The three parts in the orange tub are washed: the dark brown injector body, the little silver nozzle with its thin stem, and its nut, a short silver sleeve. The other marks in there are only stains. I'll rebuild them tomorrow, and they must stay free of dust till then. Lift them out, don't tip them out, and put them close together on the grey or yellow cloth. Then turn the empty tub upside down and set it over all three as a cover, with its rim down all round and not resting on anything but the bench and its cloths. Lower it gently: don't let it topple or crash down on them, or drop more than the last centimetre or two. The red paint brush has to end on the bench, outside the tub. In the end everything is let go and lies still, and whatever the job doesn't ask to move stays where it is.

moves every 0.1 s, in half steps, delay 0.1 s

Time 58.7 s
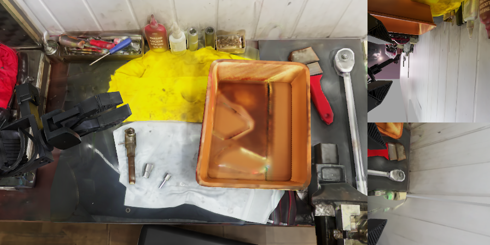C573 R605664310497555583600498504103e577659191 L462667308593498538496400503064e372597247

L492528503500502522533
L499526504501500520522
L502526498501502516514
L497528494500502512507
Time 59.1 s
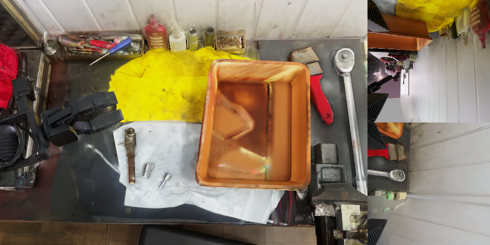C573 R605664310497555583600498504103e577659191 L461672309592510537510401502096e370597243

L493534495500502514500
L490540491498502514500
L490540489498502514500
L490544488496502515500
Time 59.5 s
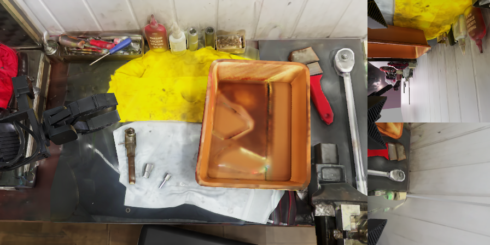C573 R605664310497555583600498504103e577659191 L460675310591516537518402500102e370597243

L490544488496502515500
L490546488496502515500
L490544488498502514500
L491536485498502511500
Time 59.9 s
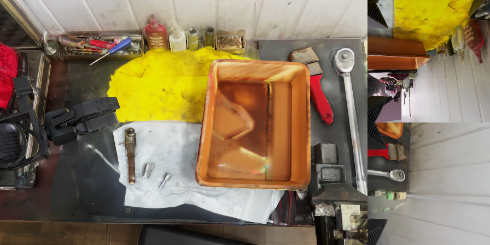C573 R605664310497555583600498504103e577659191 L458682310589525537527404499102e370597244

L493536485496500511500
L492542487496500513500
L495542485498502512500
L495544483496504513500
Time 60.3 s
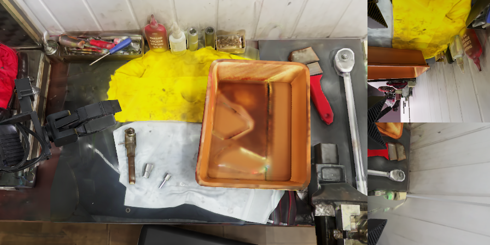C573 R605664310497555583600498504103e577659191 L457687310587530538534406498102e371597246

L495538481496504511500
L493536485498502511500
L491538485498502512500
L493538483496502511500
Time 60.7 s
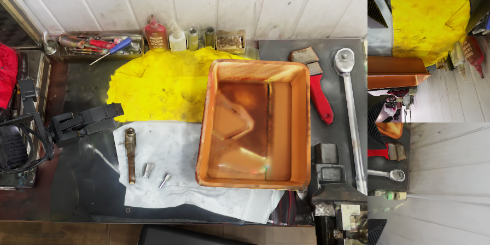C573 R605664310497555583600498504103e577659191 L457692310585536538540408497102e372597249

L495534485495502509500
L495534485496502511500
L493532485498502511500
L495528485497502507500
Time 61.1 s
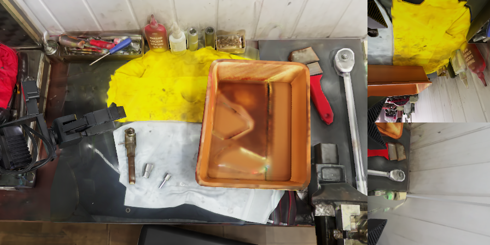C573 R605664310497555583600498504103e577659191 L456696310583540538545411497102e373597251

L497528482495502507500
L495526485495502507500e502506502
L495524485497500505500
L494524487
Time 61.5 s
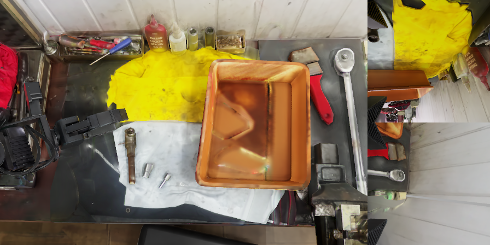C573 R605664310497555583600498504103e577659191 L456699310582543538547412497102e374597252

L495524485497502505500
L496522487497502505500
L494520489497502505500
L494520489497502505500
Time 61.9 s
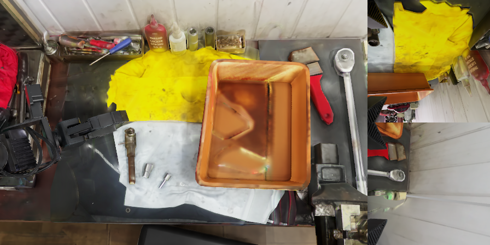C573 R605664310497555583600498504103e577659191 L456701309582543538548412497102e374598253

L494520489
L496520488497500505500
L496522488497500505500
L498520486497502505500
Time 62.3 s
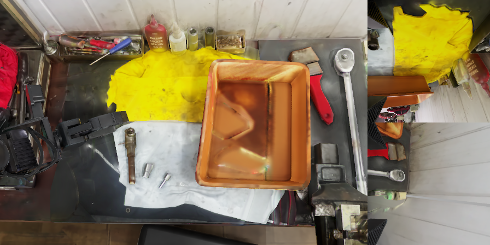C573 R605664310497555583600498504103e577659191 L455703310581545538549413497102e375598255

L498520486
L494518489
L494516489
L494512491
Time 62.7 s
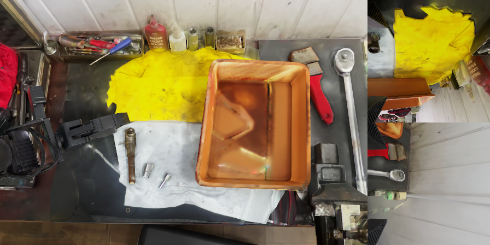C573 R605664310497555583600498504103e577659191 L456704309581545538550414497102e376598256

L496510490
L496510490
L496510490
L496510490
L497506492
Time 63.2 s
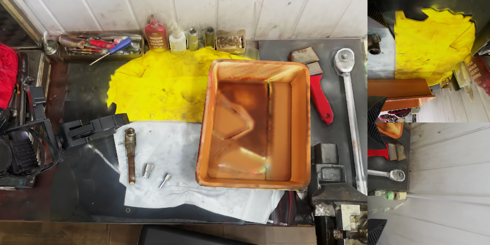C573 R605664310497555583600498504103e577659191 L455705309581546537550414497102e376598256

L499504494
hold
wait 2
L500474500
L500448500
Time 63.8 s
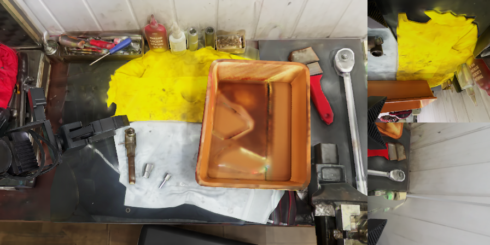C573 R605664310497555583600498504103e577659191 L455705307580547536551414498102e375598255

L500440510504498499479
L501446516506496499479
L502452514504498497460
L502456512504498497469
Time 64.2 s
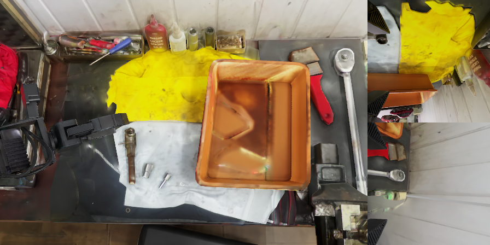C573 R605664310497555583600498504103e577659191 L455697307580548536552415498084e370598242

L500460512504498497460
L501462508502500498470
L499476508502500500480
L501486508502498500492
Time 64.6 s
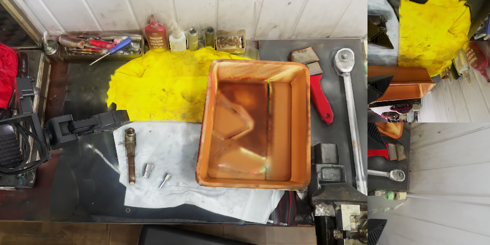C573 R605664310497555583600498504103e577659191 L455690307580548536552414498041e368599235

L503496504
L503494504
L501496504
L500496502
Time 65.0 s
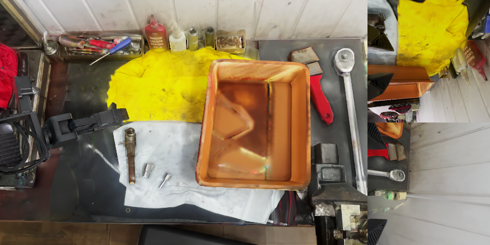C573 R605664310497555583600498504103e577659191 L455690308580548537552415498037e368599234

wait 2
L499498504502502500500e501498504
L495498517509504505500e502496512
L486500535518506509500e504494522
L480496550525510514500e505490530
L478492564531514517500e509488539
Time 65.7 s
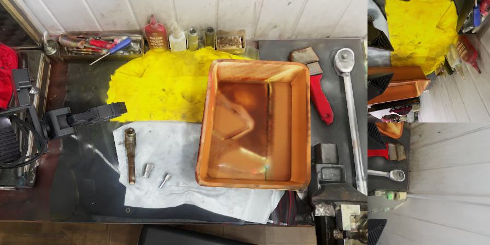C573 R605664310497555583600498504103e577659191 L453689313579547539555417488037e369598236

L485482578539520518500e512488549
L493478580544526521500e515488556
L508468582548532522500e520488561
L528454583554538519500e525488567
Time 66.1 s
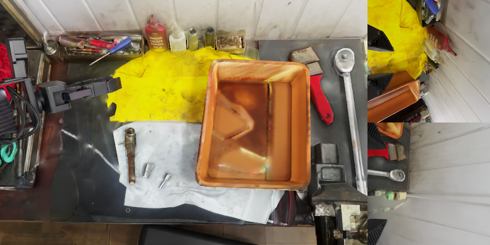C573 R605664310497555583600498504103e577659191 L451684329579546540561434455037e371596246

L548442579560544518500e533490574
L569440563560552518500e539494575
L585446538558560517500e547498575
L601450520557564515500e554504578
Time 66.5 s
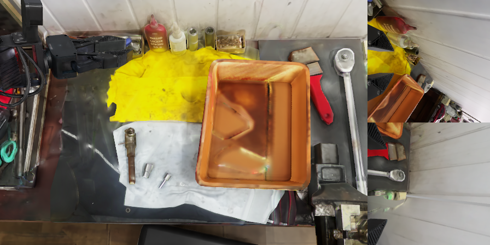C573 R605664310497555583600498504103e577659191 L462671343586541530544471415037e378594260

L609464496555568515500e561508575
L613476473553574515500e567512574
L608490456551576514500e572518569
L598506443547576514500e578522564
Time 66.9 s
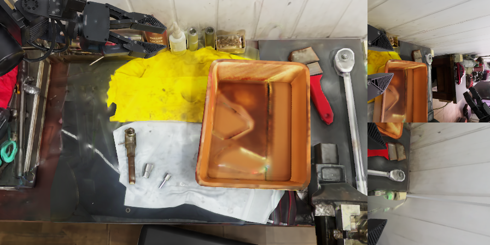C573 R605664310497555583600498504103e577659191 L483664340589545501494513401037e390596275

L584524433543576515500e581526558
L572536431539574516500e584530551
L558548432537572516500e584532543
L544554436533568517500e583532535
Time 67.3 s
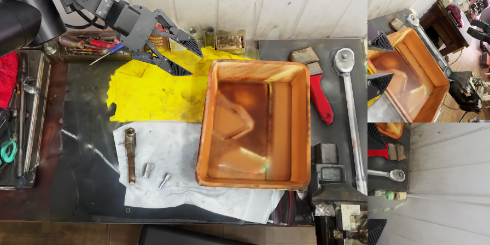C573 R605664310497555583600498504103e577659191 L497667328577558474447536423037e403599285

L531558444529562517500e582532527
L520558452527558516500e579532521
L512558460523554516500e574530516
L507554468521546517500e569528511
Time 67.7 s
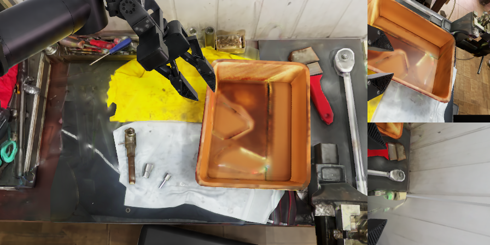C573 R605664310497555583600498504103e577659191 L501680316548577458412539471037e421606291

L506548475518540513500e560526506
L503542479514536512500e555524503
L499538484512530512500e549522500
L502530488510522509500e536516498
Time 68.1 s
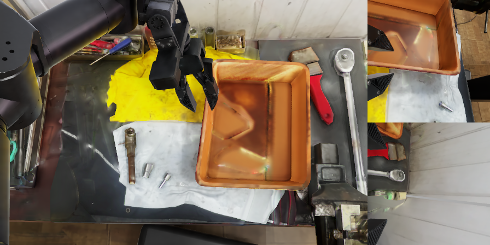C573 R605664310497555583600498504103e577659191 L501690311526587458405530503037e432610292

L502520489505516505500e526512498
L499512494503508504500e516508499
L501506496e506504499
L502502498
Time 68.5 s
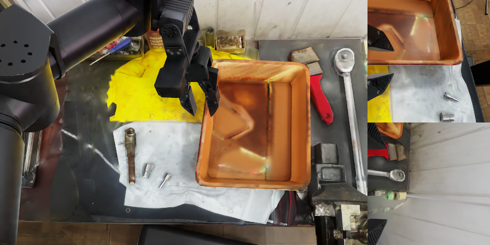C573 R605664310497555583600498504103e577659191 L501693310519590460404526514037e437612292

hold
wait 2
L501512494
L504522489
L506528485
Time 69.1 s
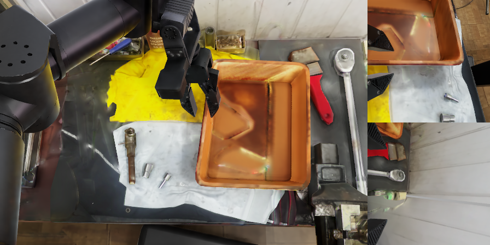C573 R605664310497555583600498504103e577659191 L501695310519590460404526513037e437613292

L507526483
L507526483
L508526485
L508526485
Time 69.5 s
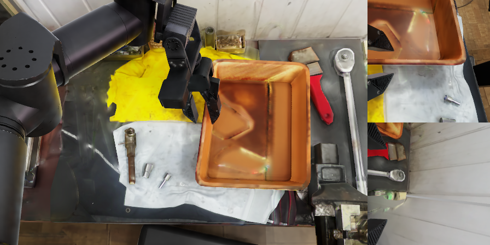C573 R605664310497555583600498504103e577659191 L502700307519590460404526513037e437615291

L508526485
L506522489
L505512491498500500463
L503502495500500500463
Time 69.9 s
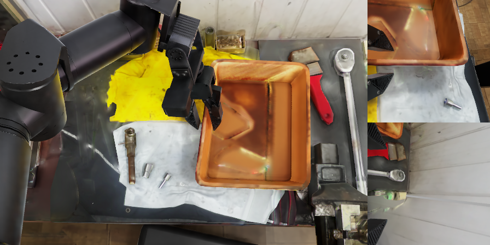C573 R605664310497555583600498504103e577659191 L503705305519590460404526513032e438617290

L502500498500502500473
L498500500500502500492
hold
hold
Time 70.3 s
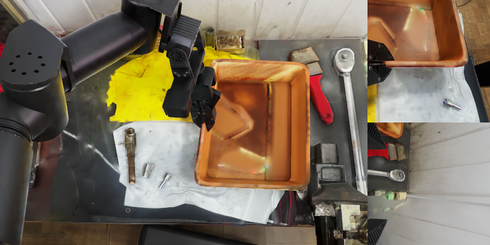C573 R605664310497555583600498504103e577659191 L503705305519589459404526514003e439617290

hold
L500472500498498500497
L500446498496496501497
L503424493488486498497
L503420491480476499497
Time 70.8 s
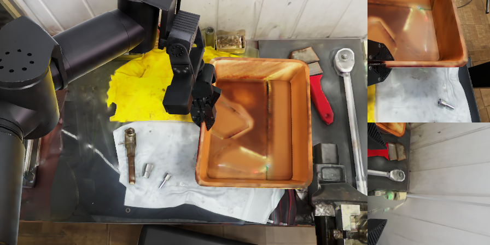C573 R605664310497555583600498504103e577659191 L503699303519588457404525509003e435615291

L498422490476474500497
L496424488476474500497
L496422488475474498497
L494420489475474498497
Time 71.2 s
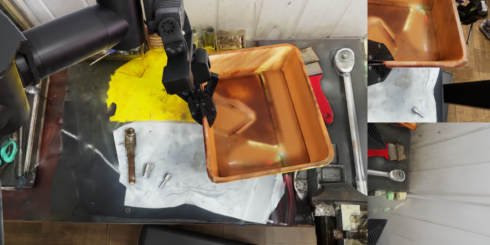C573 R605664310497555583600498504103e577659191 L503684301528579446404524485003e425611291

L492420489477472496497
L490420489477474496497
L490418489475474494497
L490416489477474494497
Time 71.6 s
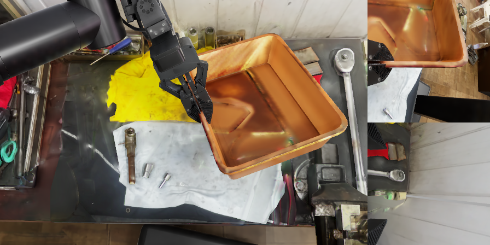C573 R605664310497555583600498504103e577659191 L501669298540568439410519462003e413606288

L488424492476474492497
L489432494476474490497
L493460497487484494497
L498482500
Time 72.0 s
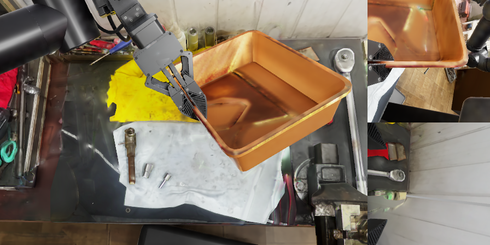C573 R605664310497555583600498504103e577659191 L499657295553555436418514445003e403603284

L505488503
L505490503
L505490503
L505492503
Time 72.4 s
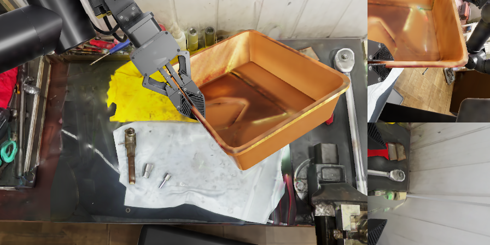C573 R605664310497555583600498504103e577659191 L499655295555554436419514443003e402602283

L502494502
hold
hold
hold
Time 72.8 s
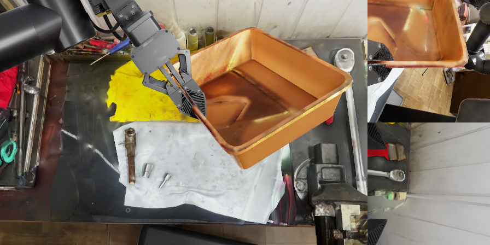C573 R605664310497555583600498504103e577659191 L499655295555554437419515443003e401602283

hold
L495494495489490496497
L488486492477478494497
L478494489471474495497
L477498486471476495497
L477500484470476493497
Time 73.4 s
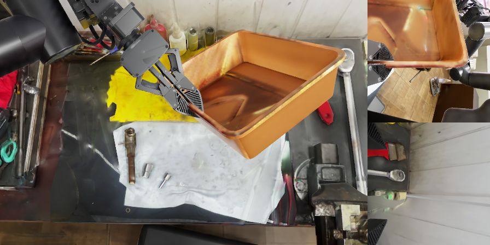C573 R605664310497555583600498504103e577659191 L498651295567541438429510430003e396603278

L475500486470476493497
L473500486468478491497
L473500486468480491497
L473500486468480491497
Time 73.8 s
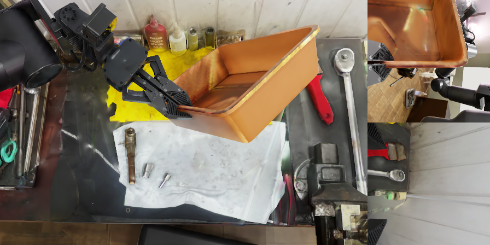C573 R605664310497555583600498504103e577659191 L494648293580523444443498418003e388605272

L473498486468480489497
L474500488468482489497
L474500488468482489497
L474498488468484489497
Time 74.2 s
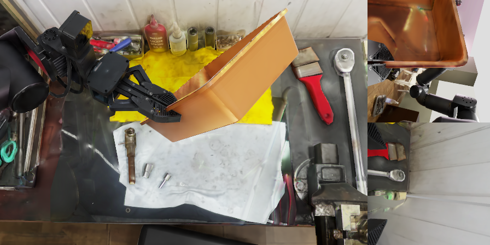C573 R605664310497555583600498504103e577659191 L490646293588507452453486413003e384606266

L472498488466486489497
L474498488466486489497
L474498490465486487497
L474498490465488487497
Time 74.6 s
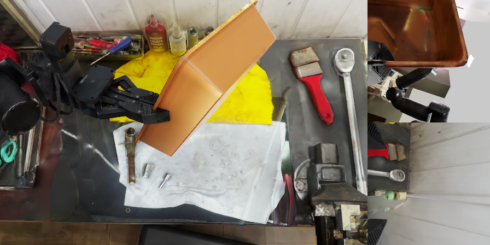C573 R605664310497555583600498504103e577659191 L485644293593487466464467413003e380607260

L474498490465490487497
L474496492464492488497
L476496492464492490497
L477496494464494490497
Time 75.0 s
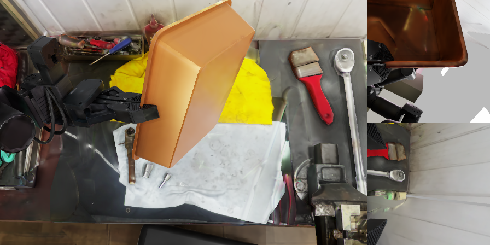C573 R605664310497555583600498504103e577659191 L480642295594471481468449420003e378607256

L477496494464494488497
L479502495464494488497
L479506495462496490497
L481510497462496490497
